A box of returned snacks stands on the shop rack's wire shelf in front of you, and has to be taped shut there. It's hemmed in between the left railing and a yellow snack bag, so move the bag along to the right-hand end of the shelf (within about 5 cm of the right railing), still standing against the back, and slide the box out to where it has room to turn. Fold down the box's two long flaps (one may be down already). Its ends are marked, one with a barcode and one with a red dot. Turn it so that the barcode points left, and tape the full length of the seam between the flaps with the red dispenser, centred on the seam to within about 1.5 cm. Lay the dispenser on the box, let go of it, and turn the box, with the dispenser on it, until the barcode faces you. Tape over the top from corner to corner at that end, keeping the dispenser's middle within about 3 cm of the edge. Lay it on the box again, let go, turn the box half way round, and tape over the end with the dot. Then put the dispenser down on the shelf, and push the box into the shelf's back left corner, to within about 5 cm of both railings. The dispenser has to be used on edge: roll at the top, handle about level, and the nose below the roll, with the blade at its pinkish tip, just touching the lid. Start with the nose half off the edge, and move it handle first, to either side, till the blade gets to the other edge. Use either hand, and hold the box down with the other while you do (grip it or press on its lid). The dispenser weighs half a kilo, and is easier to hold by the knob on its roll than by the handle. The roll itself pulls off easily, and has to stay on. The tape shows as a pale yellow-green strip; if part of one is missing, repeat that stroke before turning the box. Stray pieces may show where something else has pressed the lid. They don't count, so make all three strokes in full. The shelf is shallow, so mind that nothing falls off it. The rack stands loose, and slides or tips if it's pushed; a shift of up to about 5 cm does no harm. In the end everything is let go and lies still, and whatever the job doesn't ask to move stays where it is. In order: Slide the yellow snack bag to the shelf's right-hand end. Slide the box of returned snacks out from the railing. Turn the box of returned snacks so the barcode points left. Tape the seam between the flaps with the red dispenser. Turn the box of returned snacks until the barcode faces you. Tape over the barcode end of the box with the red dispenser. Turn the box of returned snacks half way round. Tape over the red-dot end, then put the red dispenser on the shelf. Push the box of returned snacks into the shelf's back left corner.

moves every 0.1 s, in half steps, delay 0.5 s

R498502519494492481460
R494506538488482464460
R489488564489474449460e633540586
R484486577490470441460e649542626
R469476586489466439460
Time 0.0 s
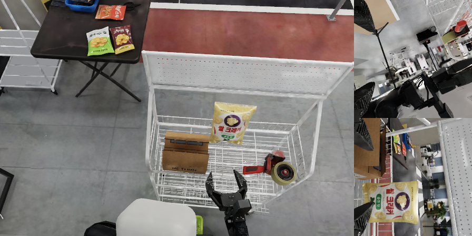C563 R550755329488513598599511510094e560734182 L521776264599511494508408462095e430746199

R459478588488466441460
R457480587488464441462
R460494580482462443475
R481508576478466443489
R500514576477468441500
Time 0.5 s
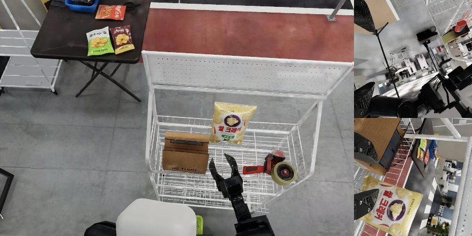C563 R547758344478536591589470533038e583739206 L521776264599511494508408462095e430746199

R512526575477468441500
R522528577477466441500
R522532565478462443500
R520530557481462447500
R515530540483466459500
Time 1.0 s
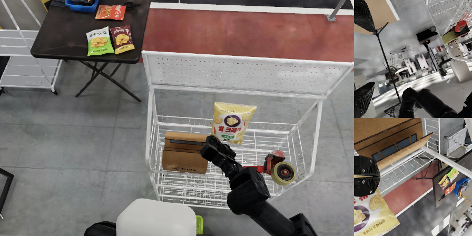C563 R539758364475564573549443566000e603728255 L521776264599511494508408462095e430746199

R510524527487470466500
R511512514494484481500
R503504505499496494500
R504502501
hold
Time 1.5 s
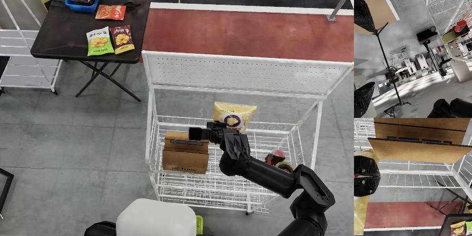C563 R541766378488584552496447585000e604705282 L521776264599511494508408462095e430746199

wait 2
R500518510
R500534520
R499554525
R502560528
R501556526
R503548522
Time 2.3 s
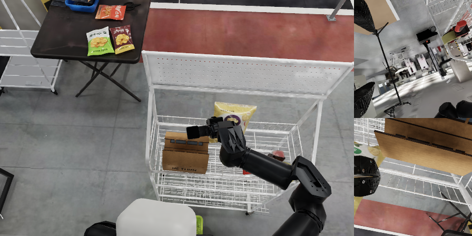C563 R542768381492586550486449585000e601702287 L521776264599511494508408462095e430746199

R518528508
R535512499
R546500496
R544500497
R536502494
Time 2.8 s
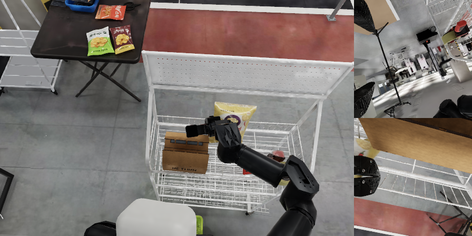C563 R542780388492586550485449585000e597706288 L521776264599511494508408462095e430746199

R525502495
R503510493
R483518489
R479542476
R485560466
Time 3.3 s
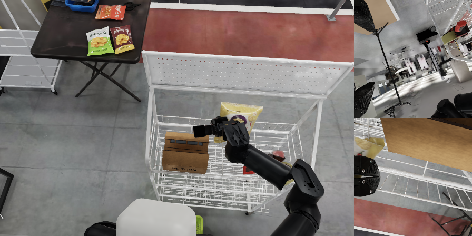C563 R552782387492586550485450585000e600706286 L521776264599511494508408462095e430746199

R492570461
R492564463
R509536476
R526514486
R544498497
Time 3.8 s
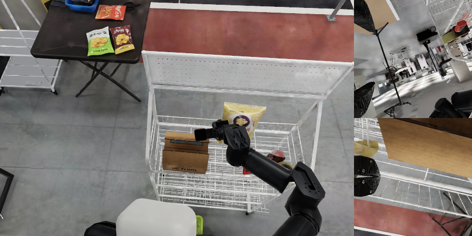C563 R551789384492586550486449585000e601709283 L521776264599511494508408462095e430746199

R550500494
R556502492
R556502494
R556500494
R556500494
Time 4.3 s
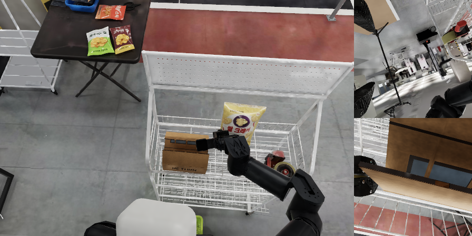C563 R555796379492586550485450585000e604711279 L521776264599511494508408462095e430746199

R556502494
R556502494
R558502494
R558500494
R554500495
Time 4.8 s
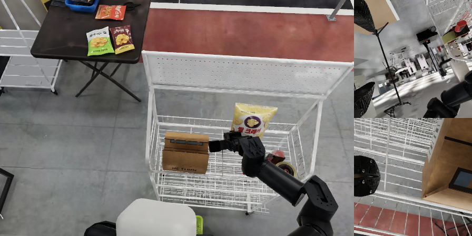C563 R569796377492586550485450585000e609709273 L521776264599511494508408462095e430746199

R544500497
R536502496
R520502498
R518500498
R516500499
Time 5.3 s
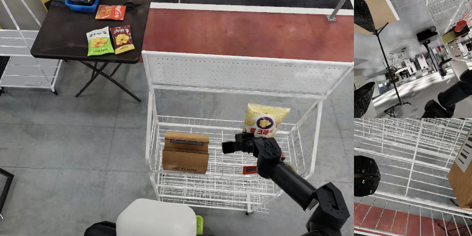C563 R582797376492587549485450585000e614706269 L521776264599511494508408462095e430746199

R522500497
R520500498
R516500499
R516500499
R516500497
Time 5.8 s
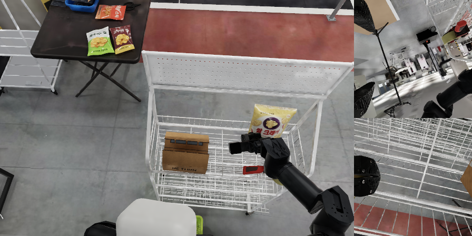C563 R588797375492587549485450585000e615705267 L521776264599511494508408462095e430746199

R512500498
R504502499
hold
hold
hold
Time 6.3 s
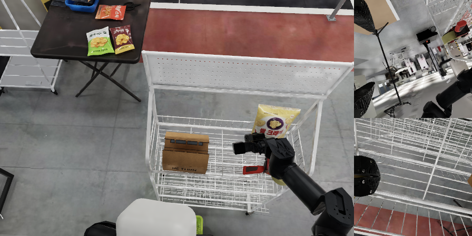C563 R592797375492587549485450585000e616704266 L521776264599511494508408462095e430746199

hold
R475490497502502502500 L489506515516500509460
R449480492 L480512529532500518460
R422476471518492506500 L470516543549500527460
R419478456530486508500 L468518550558502531460e425490514
R422496422532486507500 L467516556560502534460e420488517
R412496412535484509500 L467514558560502534460
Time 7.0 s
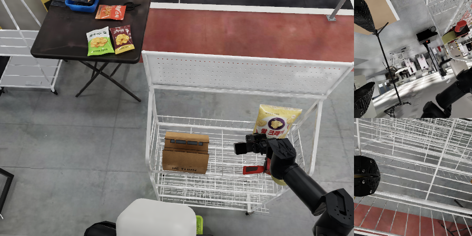C563 R592796375493586550487449585000e617704264 L520777265599514495510410458092e428745200

R415500399531486510500 L468508562560500534460
R419498399529486510500 L467510564561500536474
R427496405527488511500 L467508566559500539488
R434496412526490509500 L467508566557500539500
R445498432520492508500 L467504566555500539500
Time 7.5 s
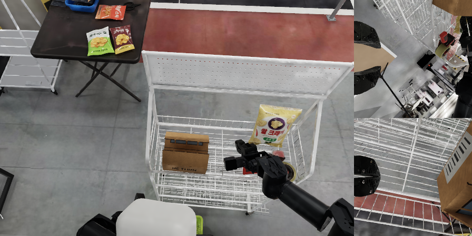C563 R574791363483569570483428567000e621703254 L512782280591541510532448421026e414743203

R455502444514494507500 L465506565556498541500
R476498472509496504500 L469504564556500541500
R489504486 L470506560554500544500
L468508562552500544500
L473508557552502544500
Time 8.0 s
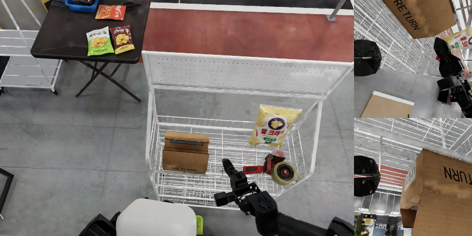C563 R557789343471547583485412544000e623703244 L501785299571558539542509410000e402740209

L472508559554502544500
L473510557552504544500
L471510555552504542500
L468506554551504538500
L472508543540504532500
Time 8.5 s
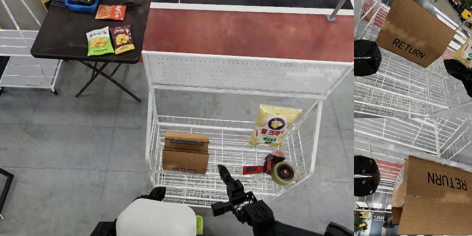C563 R554789339469543585486410541000e623704243 L491786317547554570528567431000e397741218

L475506536532502526500
L488502521517502513500
L497504505
hold
hold
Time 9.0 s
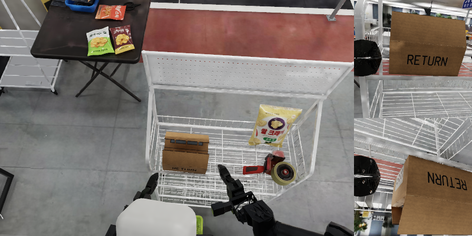C563 R554788339469543585486410541000e623704243 L483787331533531589497595468000e397743224

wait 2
R487506505 L509506523
R473512508 L518512545
R465516509498500498500 L521512559
R469516509 L519514559502498500500
R465510509 L521512549
R465508509 L523510540
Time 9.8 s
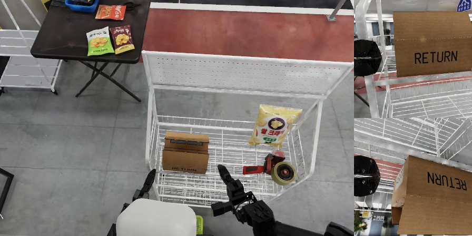C563 R553789340469543585485410540000e622706243 L482788335533526591491596475000e399744228

R487504505 L536506517500502500500
R510500500 L545502499498506500500
R540500496 L554502486496510501500
R555500490 L560500485494514501500
R563500489 L568500484494516501500
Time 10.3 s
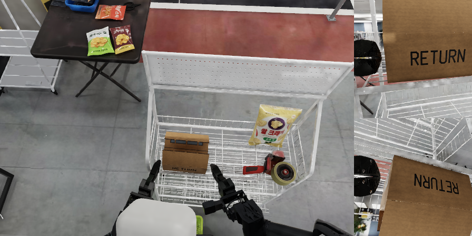C563 R543792341469544584485410541000e620711245 L488791348532525591491597476000e406749234

R561500489 L566498484496514501500
R561500491 L566498484497514503500
R561500491 L566500484495514503500
R555498490 L560498485496514501500
R549500492 L554498486496512501500
